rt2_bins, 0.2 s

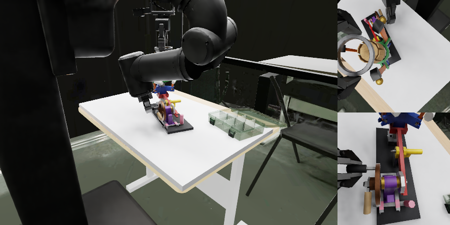R 173 -16 75, 37 25 -89, -32 -87 -38, 17. L 330 78 287, 0 0 -100, 73 68 0, 81. Camera -279 -695 402, 59 71 -40, 77 -64 0

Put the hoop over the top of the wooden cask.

0 128 128 128 128 128 128 255 126 128 120 129 127 127 159
